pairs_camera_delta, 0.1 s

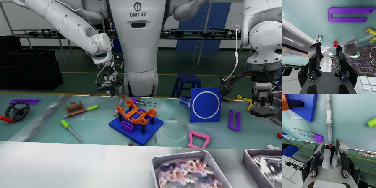R -124 -2 684, 26 86 45, -96 18 22, 34. L 417 56 470, 23 91 34, 53 -42 74, 44. Camera 394, 0 -87 -49

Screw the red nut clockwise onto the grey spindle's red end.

R: grip=-1 | L: position x=+28 y=+12 z=+0 rotation rx=-0.2 ry=-0.8 rz=+0.0 grip=-1
